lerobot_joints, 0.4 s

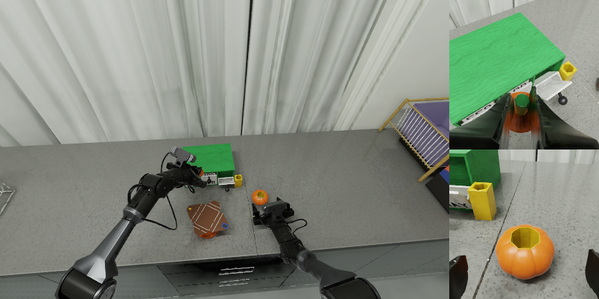R joints 11 81 -23 2 -36 2, 362 -215 62, 93 18 -31, 19 -98 0, 94. L joints -28 97 -93 -11 37 9, 435 39 206, 67 -47 -58, -58 -82 -1, 11. Camera -50 -27 854, 66 -4 -75, -7 -100 0
{"right_j1.pos": 10.8, "right_j2.pos": 81.4, "right_j3.pos": -22.9, "right_j4.pos": 2.4, "right_j5.pos": -36.3, "right_j6.pos": 2.0, "right_grip.pos": 94, "left_j1.pos": -27.9, "left_j2.pos": 96.7, "left_j3.pos": -92.8, "left_j4.pos": -11.3, "left_j5.pos": 37.0, "left_j6.pos": 9.2, "left_grip.pos": 11}

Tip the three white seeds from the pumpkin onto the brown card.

{"right_j1.pos": 10.9, "right_j2.pos": 81.3, "right_j3.pos": -23.0, "right_j4.pos": 2.8, "right_j5.pos": -35.9, "right_j6.pos": 1.8, "right_grip.pos": 96, "left_j1.pos": -27.8, "left_j2.pos": 97.2, "left_j3.pos": -92.6, "left_j4.pos": -12.0, "left_j5.pos": 37.7, "left_j6.pos": 9.2, "left_grip.pos": 0}
